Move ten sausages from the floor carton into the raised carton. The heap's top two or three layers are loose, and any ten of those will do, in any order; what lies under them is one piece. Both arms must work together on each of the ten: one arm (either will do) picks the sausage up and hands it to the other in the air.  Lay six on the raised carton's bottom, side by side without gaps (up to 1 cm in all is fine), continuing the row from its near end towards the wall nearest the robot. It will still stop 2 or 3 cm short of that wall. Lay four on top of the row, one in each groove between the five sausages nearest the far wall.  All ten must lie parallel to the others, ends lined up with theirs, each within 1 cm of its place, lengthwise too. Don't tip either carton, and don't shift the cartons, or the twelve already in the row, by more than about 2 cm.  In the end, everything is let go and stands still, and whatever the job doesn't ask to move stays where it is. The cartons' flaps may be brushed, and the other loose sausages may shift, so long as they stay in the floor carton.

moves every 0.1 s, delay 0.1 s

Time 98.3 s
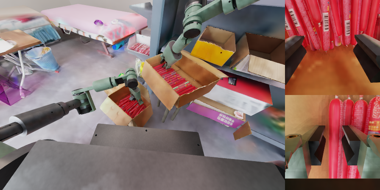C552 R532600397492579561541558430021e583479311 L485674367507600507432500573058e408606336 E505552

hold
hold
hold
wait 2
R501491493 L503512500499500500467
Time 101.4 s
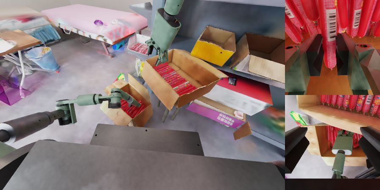C552 R508571363483593532555536425060e589472304 L487679367534588533432499574014e383616326 E505552

R459503470508491510500 L479471491496501500490
R459505470508491510500 L489456498489500498490
R462506472507491509500 L497439503485500495490e495463535
R465506474507492508500e480489477 L498432503482499494490e497457537
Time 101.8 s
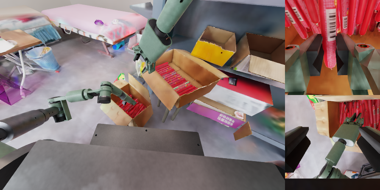C552 R491573351465585539557553437058e587468297 L479665364537590525433507574014e376611330 E505552

R475505481505494506500e481491479 L500426504482499494490
R483504487503496504500 L501427502482500495490
R492501495 L504427501483501495490
R498501498 L506426500483501495490
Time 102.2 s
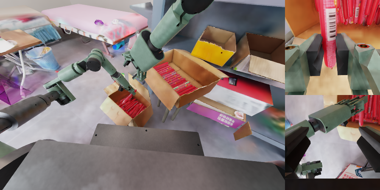C552 R481574344455579541556561444058e581465290 L479639364543590503434529569014e376596342 E505552

L508427498484502495490
L509426496485503495490
L509429496486503496490e527466517
L509432496487502496490e528467514
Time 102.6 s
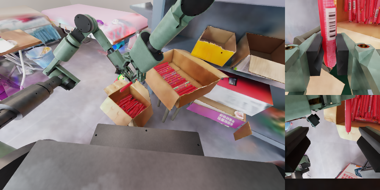C552 R481575343455579541557561445058e581465290 L482605363550584478439552560014e384578352 E505552

L508450496490502497490
L505465498493501498490
L502483498496501499490
L501495499
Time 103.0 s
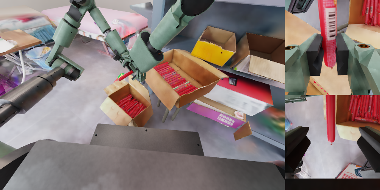C552 R481575343455579541557561445058e581465290 L484588362552579467442561554014e391568356 E505552

hold
hold
hold
R494506504500500500473
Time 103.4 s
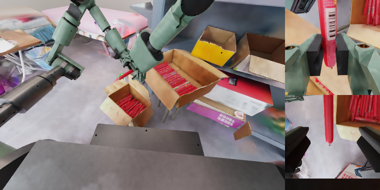C552 R481575343455579541557561445058e581465290 L484586362552578466442562553014e392567356 E505552

R488510508500500501473
R484518511499499501481
R482524513
R486521510
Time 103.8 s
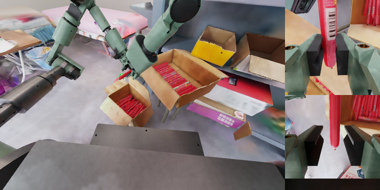C552 R475579348454579541556562445027e576468294 L484586362552578466442562553014e392567356 E505552

R491515506
R496508503500500500471
R499503501500500500471
R500501500500500500481
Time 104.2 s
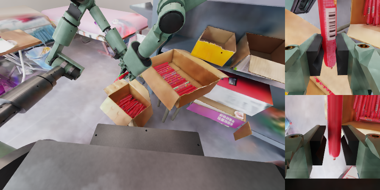C552 R472584350454579540556561445017e571472297 L484586362552578466443562554014e392567356 E505552

R499500500500500500486
R499500500500500500487
R500500500500500500487
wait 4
L499499500500499500540
L498498501500499500540
L491495507501501500540
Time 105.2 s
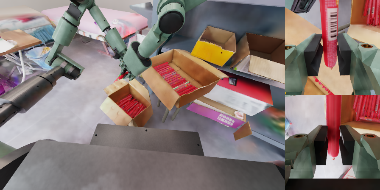C552 R472584350454579541556561445013e571472297 L484586362552578466442562552027e391567356 E505552

L483491513501501500538
R508491498 L478498513503500503524
R516482496 L476508510504501505514
R527481507499505499490 L479528502507501509500
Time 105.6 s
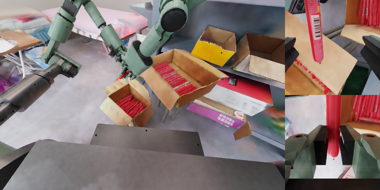C552 R474582349454579540557561445013e574471297 L477584366550580467441560554074e389565356 E505552

R534484517498508497490 L483544494510501513500
R540495532497510495490 L484555489511502516500
R543503542496512495490 L484557489511502517500e507526494
R547505543495512495490 L484558488511502517500e510528493
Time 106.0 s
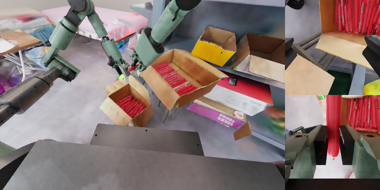C552 R489577359463582543553557437013e583469298 L470602364533592479431539561075e387570355 E505552

R549502541496511495490 L486558487511502516500
R550503539497511496490 L486556488511502515500
R550503537497510496490 L486554488510502515500
R538517530497508496490 L489540491508502512500
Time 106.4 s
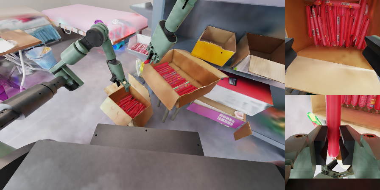C552 R509578376476587543546550426013e590473305 L464626359510599494426511566075e391580352 E505552

R525531524497508497490 L493527494505501508500
R511533513498506497490 L496513498502501503500
R502528506499503498490e483509507 L498503500
R500516501
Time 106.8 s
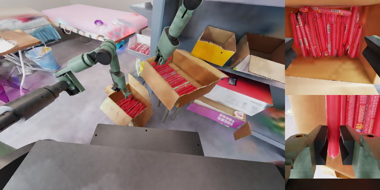C552 R519589384484589542540545420013e589478310 L461636357500600500426500567075e393584350 E505552

R500505500
hold
hold
hold
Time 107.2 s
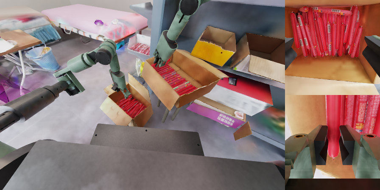C552 R518592385485589542540545420013e587479310 L461636357500600500426500567075e393584350 E505552

hold
R501508502 L506509500501499499495
R501516504 L511518501501498498495
R501519505 L518532501500497496488
R501518505 L524542501500497494492
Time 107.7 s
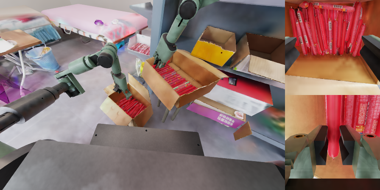C552 R519594385484589542540545420013e586480312 L463639357502600501425501567071e393586349 E505552

R501514504 L525549500500497495491
R500511503 L525551500501497496500
R500505502 L523550500501498497500
L520548500500499497500
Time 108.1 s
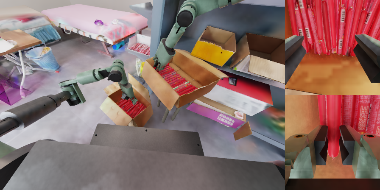C552 R519601387485589542540545420013e585483314 L475660358510599503422506563058e394597343 E505552

R500500500499500500514 L514536500
R500500500499500500511 L509524499
R500501500500500500510 L505511499
L502503500
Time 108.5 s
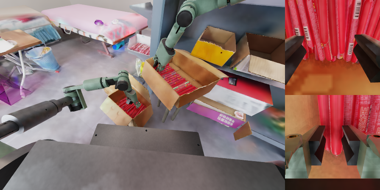C552 R519601387485590542540544420021e585483315 L480673358512599503422508562058e397603339 E505552

hold
hold
R500490497 L503512499499500495470
R501480495 L506524498497501490470
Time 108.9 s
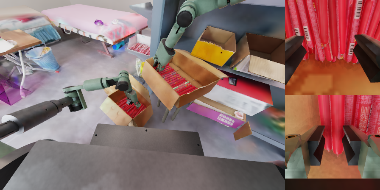C552 R519601387485590542540544420022e586483314 L481674358514599503422509562053e396604338 E505552

R510466493496501496515 L505531498497501491479
R520455492491502492515 L505533499497500493500
R530456495486504487537 L505526498498500496506
R539462498482504483529 L503517498
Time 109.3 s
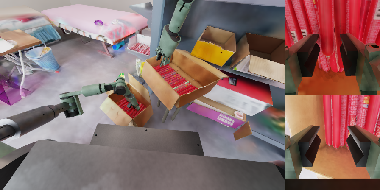C552 R524588385491593536542536417034e588480312 L484685358524597499425519563026e390610334 E505552

R531475497485503486531 L501508500500500500474
R520484498489503491516 L501502500500500500474
R509494498494501495510 L500500500500500500484
L500500499500500500487
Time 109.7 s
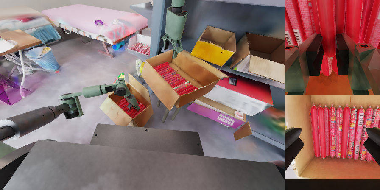C552 R537575384511598515543509410072e580486316 L484689359526597499425521563014e390611332 E505552

L500500499500500500487
L500501499500500500488
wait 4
R493498496502499502500 L499491503
R486497491503498504500 L499482507500499500490
R476493483505495506495 L499464511499498499490
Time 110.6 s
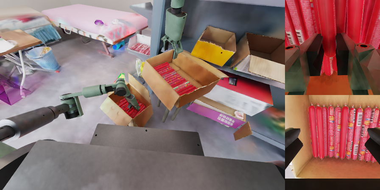C552 R535575383511598515544509410073e580485315 L484687358526597499425521563014e390610333 E505552

R468492477506493508495 L497450514497499498490
R462491473508491510490 L496440512495501497490
R460491472508491510493 L493436508494503496490
R459492471508491510493 L494433506493504496490
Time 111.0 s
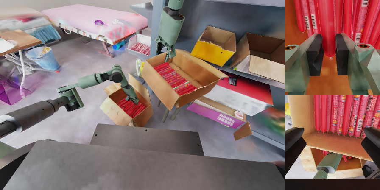C552 R521573372496597525550523417065e584476307 L483666362528596493426527561014e389602340 E505552

R459495471509491510500 L495433506492504496490
R459498471509491510495 L499433505492504496490
R458500471508491510500 L501432504492503496490
R459503471508491510500 L505432503491503495490
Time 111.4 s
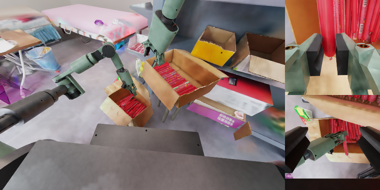C552 R505571362481592534555539426059e587469299 L481642364533593481431537562014e389590348 E505552

R459505470508490510500 L508432503491503495490
R462506472508491509500 L510433502491502495490e523468512
R466507475507492508500e479490475 L512433501491502495490e525468510
R475506482505494506500 L511437500492503495490
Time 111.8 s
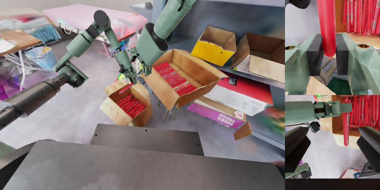C552 R488573350463583540556555438058e583465292 L483613365538587468436550558014e396576354 E505552

R484504488503496504500 L510438501493502495490
R492501494502498502500 L507455501494501497490
R498500498 L506469500496501498490
L503486500
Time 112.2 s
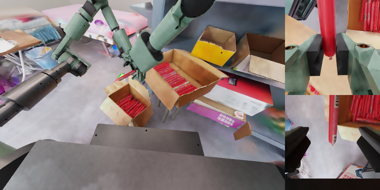C552 R480574344455578542556562445058e578463286 L487588365542580457441561554014e404561357 E505552

L501496500e505501500
Le504504499
hold
hold
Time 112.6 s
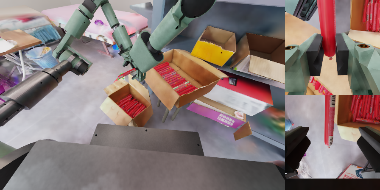C552 R480574344455578542556562445058e578463286 L488586365543579456442561554014e406559357 E505552

hold
R494505504498500502473
R488510507495501503473
R485517511495501503482
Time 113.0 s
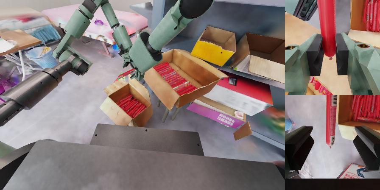C552 R479575345453578541555562444040e577464288 L488586365543579456442561554013e406559357 E505552

R483521512496500504500
R486518509497500502500
R492514507
R496507503500500500470
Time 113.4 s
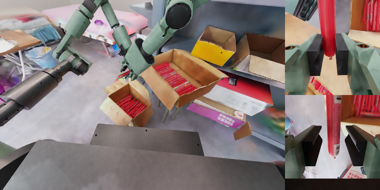C552 R473582349451579537552561440029e574470296 L488586365543579456442561554013e406559357 E505552

R498502500500500500470
R500501500500500500480
R500500500500500500486
R500500500500500500486
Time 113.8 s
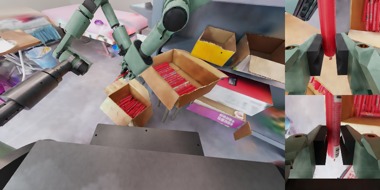C552 R472583350451579537552561441014e573471297 L488586365543579456442561554013e406559357 E505552

R500500500500500500487
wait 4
L499499501500500500540
L499498501500500500540
L492494508500500500540
L485490515500500500538
R508492498 L479498514503500502524
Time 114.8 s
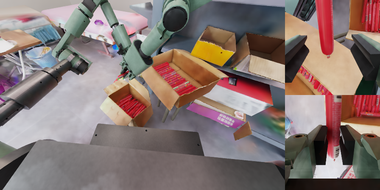C552 R472583350451579537552561441014e574471297 L486585367542579455442561553057e405559357 E505552

R516483496 L477507511505500504514
R528482507499504498490 L478527501509500508500
R536486516497507495490 L480545491512500511500
R541497530496510493490 L481555485513500513500e491542493
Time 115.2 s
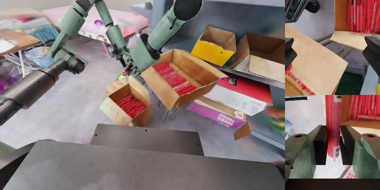C552 R481578351454581538552559438014e580469296 L477591369535586464437551559075e400560357 E505552

R544505540495512492490 L480557484513500513500e494543490
R549506540495512492490 L481558483513500513500
R550502538496511493490 L480558484513500513500
R551502536496509494490 L481556484513501513500
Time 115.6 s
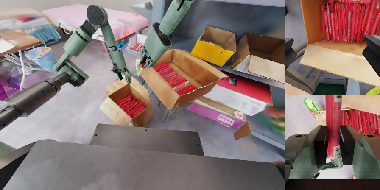C552 R500578366470587539547549427014e586471301 L469614363518597482429525566075e397576354 E505552

R551503534496509494490 L481554484513500513500
R539517527496509495490e501509511 L486540488509500509500
R526530519497507495490 L491527492506501506500
R512532509498505496490 L496513497503500503500
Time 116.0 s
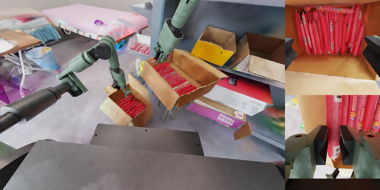C552 R519583379482591537541541419014e590474306 L462633358502600498427503568075e395587349 E505552

R503527504499503498490 L498504498
R500515501
R500505501
hold
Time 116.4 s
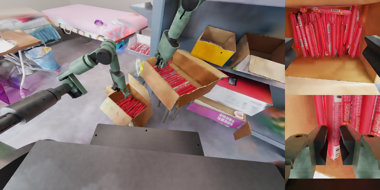C552 R520592381486592536539538416014e586477309 L461636357500600500427500568075e395588349 E505552

hold
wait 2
R500507502 L504510509501501499493
R500514504 L507520518502501498493
R501518505 L511534529504501496482
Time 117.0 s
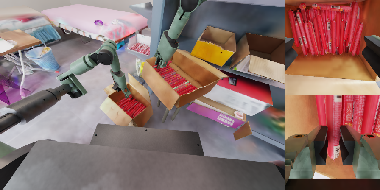C552 R520593382486592536539539417014e586478310 L463638359502600501428500569071e395589348 E505552

R501518505499500499490 L514545537505501495487
R500513504 L513552539504501497487
R500510502 L513554537503501497500
R500505501 L514554534502500498500
